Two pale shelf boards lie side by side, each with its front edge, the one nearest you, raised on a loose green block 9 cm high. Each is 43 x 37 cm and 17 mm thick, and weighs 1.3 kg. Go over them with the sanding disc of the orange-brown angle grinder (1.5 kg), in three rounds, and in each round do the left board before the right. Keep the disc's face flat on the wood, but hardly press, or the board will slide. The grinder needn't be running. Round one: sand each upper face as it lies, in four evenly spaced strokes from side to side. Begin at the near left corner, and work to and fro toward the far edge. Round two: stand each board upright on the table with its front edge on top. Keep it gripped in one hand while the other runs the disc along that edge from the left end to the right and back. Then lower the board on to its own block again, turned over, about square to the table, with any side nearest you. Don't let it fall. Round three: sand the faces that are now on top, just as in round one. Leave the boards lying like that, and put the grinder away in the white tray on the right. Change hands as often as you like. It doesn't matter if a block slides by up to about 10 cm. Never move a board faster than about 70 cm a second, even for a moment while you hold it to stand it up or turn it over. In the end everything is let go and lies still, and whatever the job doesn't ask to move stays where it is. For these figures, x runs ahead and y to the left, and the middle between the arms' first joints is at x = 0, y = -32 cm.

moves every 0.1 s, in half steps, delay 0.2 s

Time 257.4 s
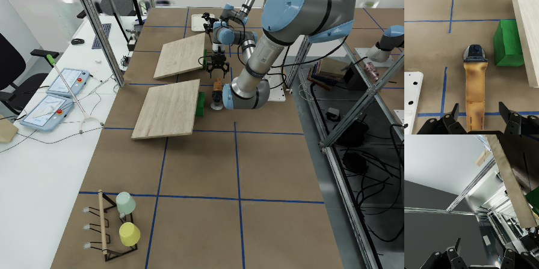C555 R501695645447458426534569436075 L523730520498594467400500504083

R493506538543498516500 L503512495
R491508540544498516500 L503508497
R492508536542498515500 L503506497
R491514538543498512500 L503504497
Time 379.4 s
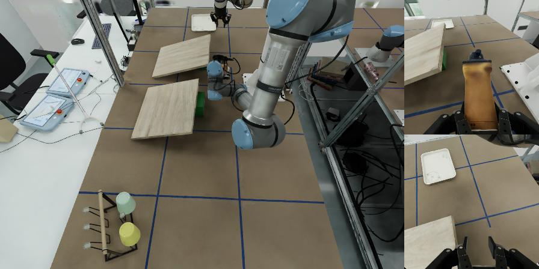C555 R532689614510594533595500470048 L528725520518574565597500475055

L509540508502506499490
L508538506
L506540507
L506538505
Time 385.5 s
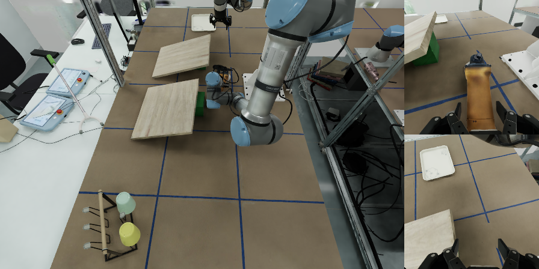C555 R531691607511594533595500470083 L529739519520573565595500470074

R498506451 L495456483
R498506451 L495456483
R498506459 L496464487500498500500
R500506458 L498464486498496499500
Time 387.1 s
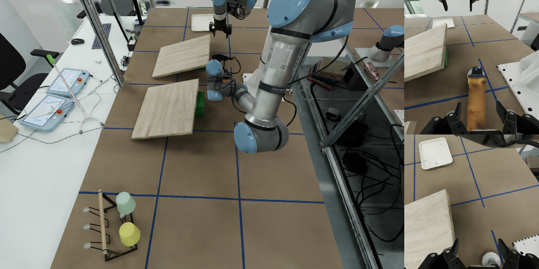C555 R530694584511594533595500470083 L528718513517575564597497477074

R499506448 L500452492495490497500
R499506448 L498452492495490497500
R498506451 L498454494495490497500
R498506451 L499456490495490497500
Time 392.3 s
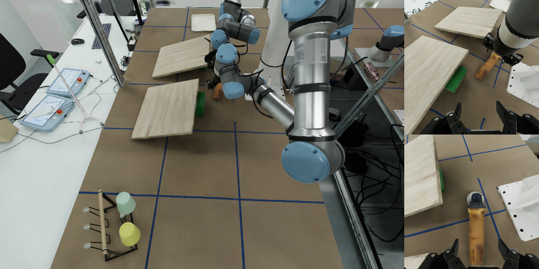C555 R527714514511594533595500470083 L519685455496590543589483542074

R503542491 L494492454495488497500
R503540495 L494492452495488497500
R504542499 L496492451494488495500
R503544503 L496492451494488495500
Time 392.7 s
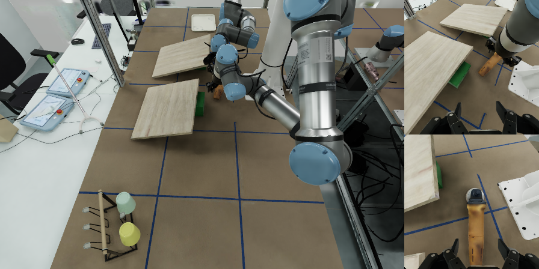C555 R527718512511594533595500470083 L518685451495591542587483546074

R503546503 L495492449493488496500
R503546503 L495492449493488496500
R503542503 L494492454494488495500
R503536503 L495492456494488495500
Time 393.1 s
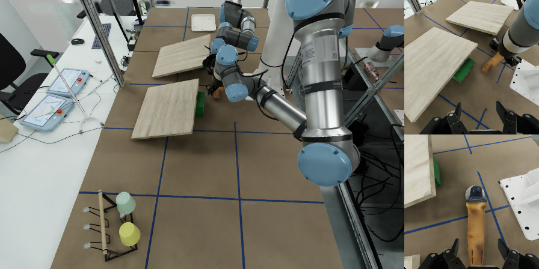C555 R527723513511594533595500470083 L518684445495592539585483551074

R503532503 L496492457495490497500
R503528503 L496494459495490497500
R503524503 L497494461495490497500
R503522503 L498494465497492497500
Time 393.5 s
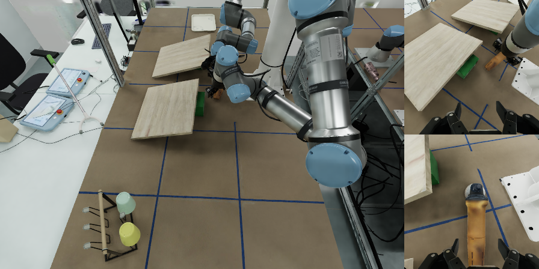C555 R527727513511594533595500470083 L517683439494593537582483555074

R503520503 L497494468497492497500
R503518503 L498496471497492497500
R503516503 L498496473497494497500
R503514503 L499496475498494499500
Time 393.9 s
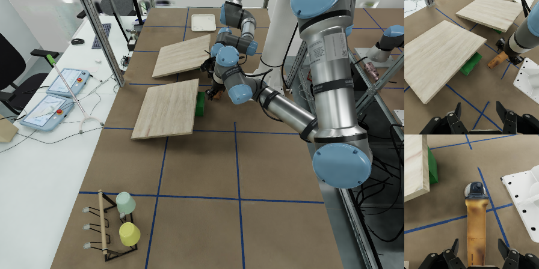C555 R527729513511594533595500470083 L516682435494593535580483558074

R501514504 L498496478498494499500
R501512504 L499498482
R501510502 L499498484
R502508501 L499498484498496499500
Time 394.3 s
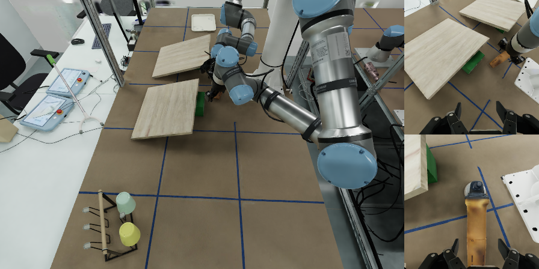C555 R527730513511594533595500470083 L516681433493594534578484560074

R502506501 L500498485
R502504501 L500498487
R502504501 L500498487
R502504501 L501498489499498498500
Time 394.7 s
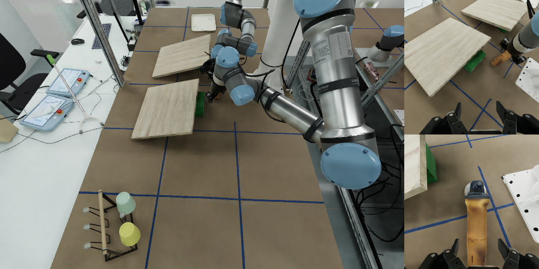C555 R527731513511594533595500470083 L516681431493594533577484561074

L501498489
L499500490499496498500
L499500490
L499500490
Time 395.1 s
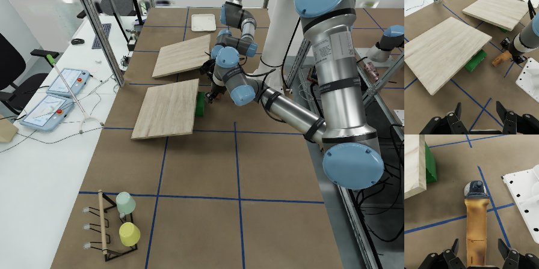C555 R528731513511594533595500470083 L516681430493594533577484562074

L499500490
L501500489498498499500
L501500489
L501500489
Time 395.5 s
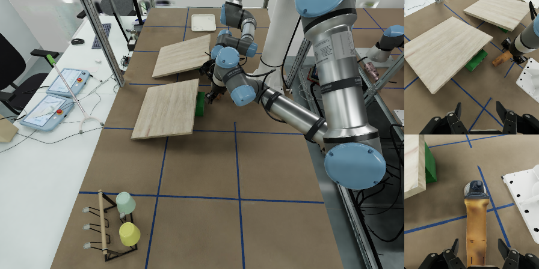C555 R528731513511594533595500470083 L515681429493594533576484563074

L500500492498498499500
L500500494
L501500496
hold
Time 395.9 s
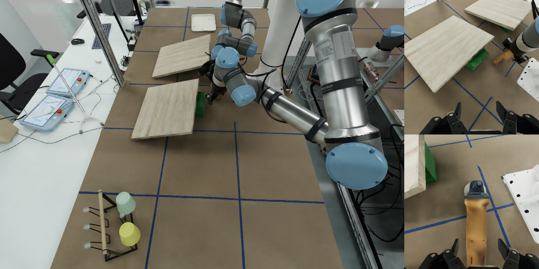C555 R528731513511594533595500470083 L515681428493595532576484563074

hold
hold
R501510504
R502520508499500502500
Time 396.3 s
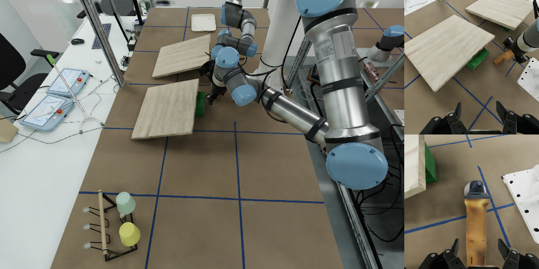C555 R528731513511594533595500470083 L515681427493595531575484564074

R503532511
R504536513
R506540513501502502500
R506542513
R507544515
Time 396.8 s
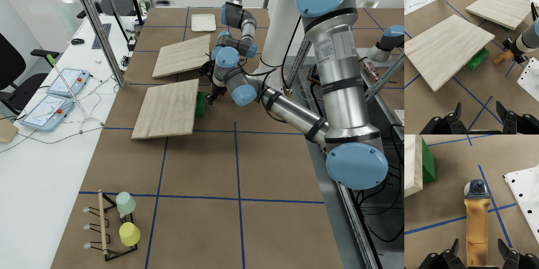C555 R528735515510594532595500470083 L516681427493595531575484564074

R507542515501500502500
R505532511
R505530509501500502494
R505528509501500502494
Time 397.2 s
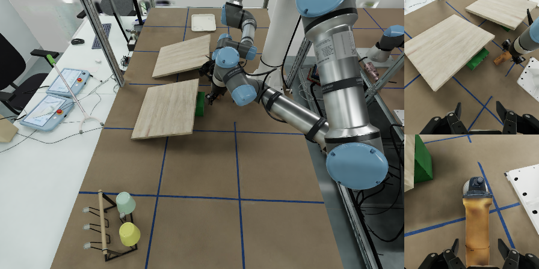C555 R528739516509594533595501469083 L516681427493595531575484564074

R505528509500500500494
R505528509
R503528510
R505526509
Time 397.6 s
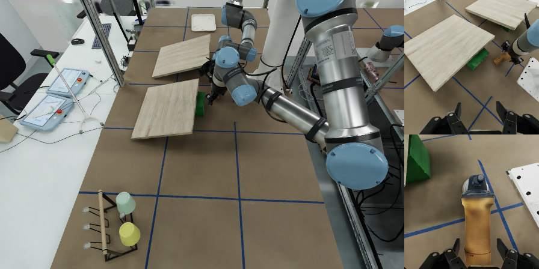C555 R529743517509594533595501470077 L516680427493595531575484564074

R504522507
R504520507500500500493
R504518505500500500493
R504516505500500500493
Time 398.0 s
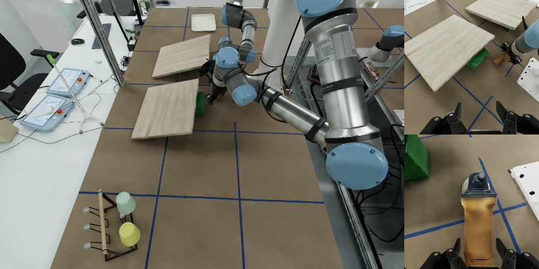C555 R529745518509594533595501470077 L516680427493595531575484564074

R504516505
R504514505
R504514505
R501512504
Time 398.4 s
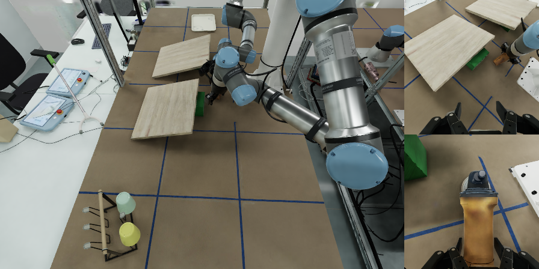C555 R529747519509594532595501470070 L516680427493595531575484564074

R501512504
R501512504
R501512504
R503510503
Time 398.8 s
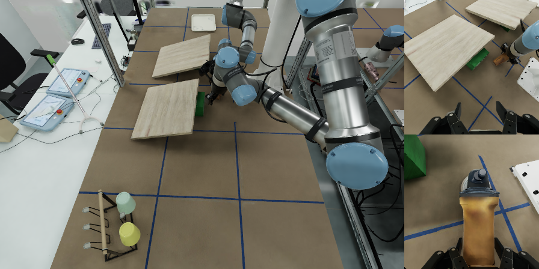C555 R529748519509594532595501470070 L515680427493595531575484564074

R503508503
R503506503
R502506501
R502502501
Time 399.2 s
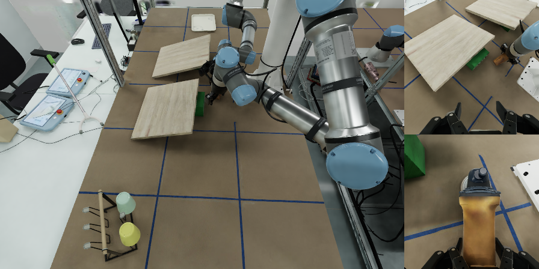C555 R529749519509594532595501470070 L515681427493595531575484564074

hold
R500498500500500500460
R500494500500500500460
R500492500500500500460
R500490500
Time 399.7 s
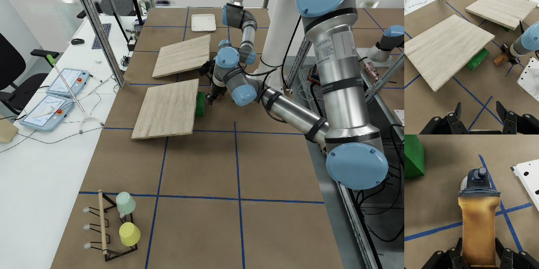C555 R530749520509594533595501470070 L515681427493595531575484564074

R500490500500500500460
R502492499500500500460
R499492498500500500460
R499494496498500501460
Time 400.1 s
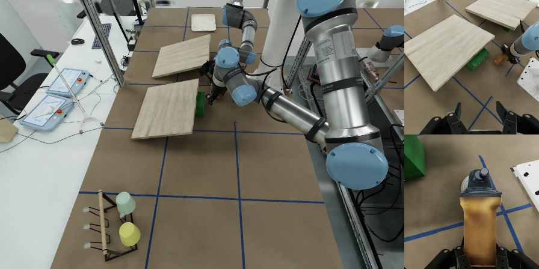C555 R530749520509594533595502470054 L515681427493595531575484564074

R499494496
R499496496
R499496496
hold
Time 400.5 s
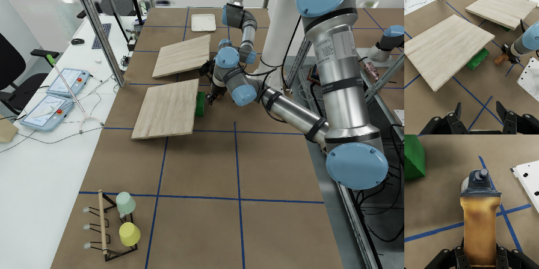C555 R530748520509594533595502470054 L515681427493595531575484564074

hold
hold
hold
hold
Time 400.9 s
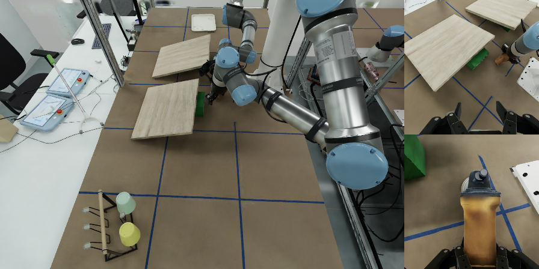C555 R530748519509594532595502470054 L515681427493595531575484564074

R500492500
R500482500
R500472500
R499464502
R499460502
R498458501
R500448500501498498490
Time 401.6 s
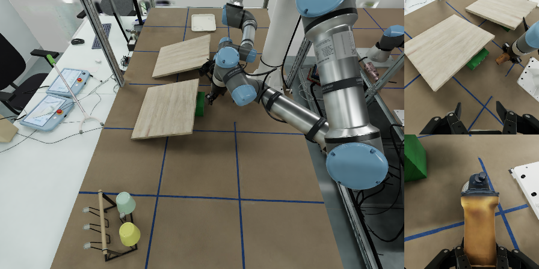C555 R530745520509594532595502470054 L515681427493595531575484564074

R500440500501496496490
R499408498498492492490
R499382498497490490490
R501352504494482487490
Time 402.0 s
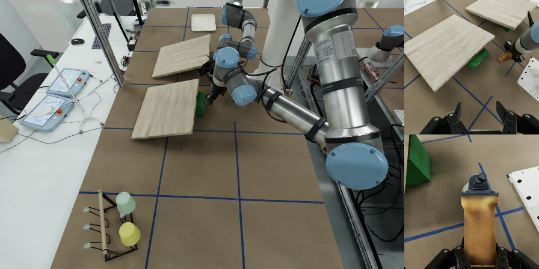C555 R530739520509594532596501470054 L515681427493595531575484564074

R501332510493474485490
R501322525489464483490
R501360523492468486490
R501360531489462484490
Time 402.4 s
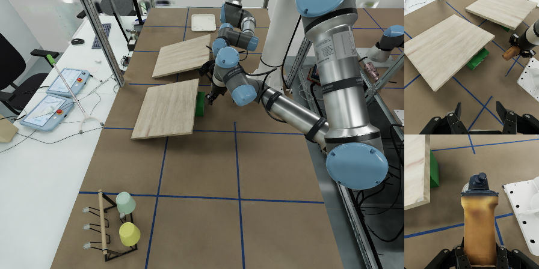C555 R530722520512594531598495478054 L515681427493595531575484564074

R501366539487456483490
R500360550484448482490
R498364555480442483490
R496374557481440485490
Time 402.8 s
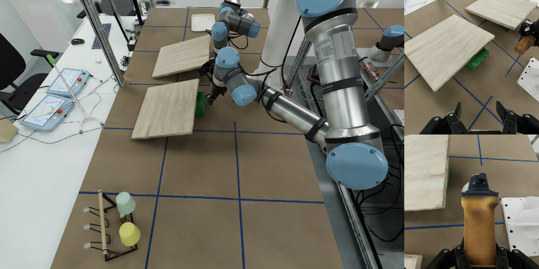C555 R530705524513595528599487495054 L515681427493595531575484564074

R493398559480438487490
R488418556481438491490
R482444551479436494490
R477464549480436498490
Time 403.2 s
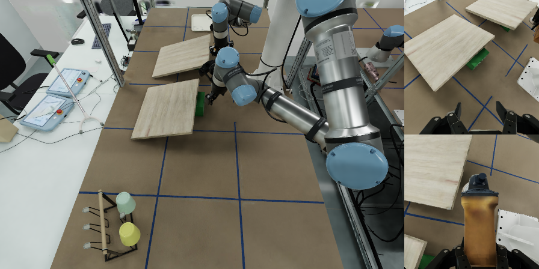C555 R529690531513596523596482522054 L515681427493595531575484564074

R474482545481436499490
R471492542482436501490
R470498540482436501490
R468502541484436501490
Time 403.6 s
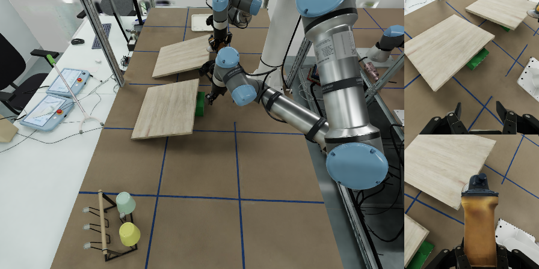C555 R526686536508598518586484548054 L515681427493595531575484564074

R468504541484436501490
R468504541484436501490
R476502530488450502490
R478502530489452499490
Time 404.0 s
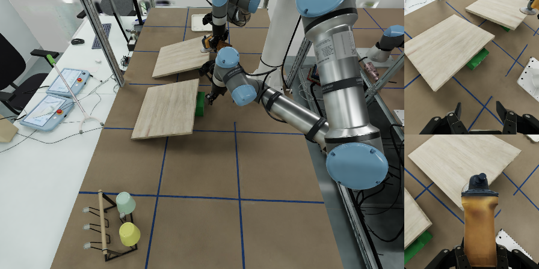C555 R523687541504599512571488570054 L515681427493595531575484564074

R481502527491456498490
R482502524491460498490
R482502524491460497490
R482502524491462497490
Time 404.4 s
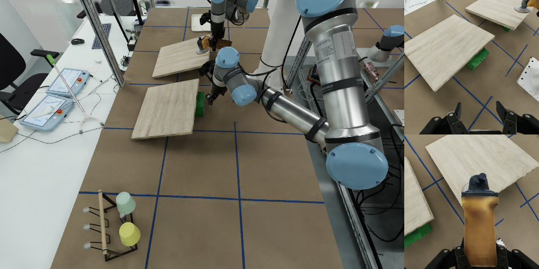C555 R520687544502600509555492583054 L515681427493595531575484564074

R482502522492462494490
R485502519493468496490
R485502519494470495490
R486502517494472495490
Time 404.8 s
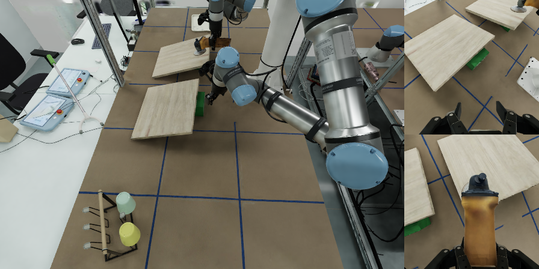C555 R518687547503600505542494591054 L515681427493595531575484564074

R488502516494474495490
R488502514494476495490
R489500514495478497490
R491500511495480497490
